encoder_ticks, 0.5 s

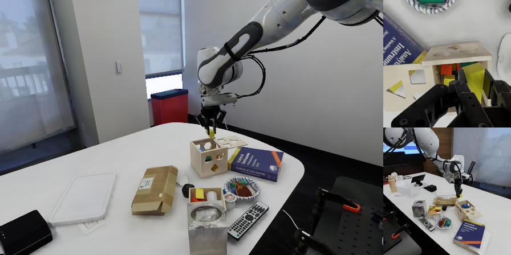R joints -31 42 17 -90 -19 130 29, 664 -204 239, -2 -4 -100, 59 81 -4, 25. Camera 158 544 616, 59 -72 -37, -78 -63 -3
1701,2531,2242,1021,1831,3526,2383,25

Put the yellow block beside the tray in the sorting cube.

1691,2685,2240,1249,1828,3429,2208,0
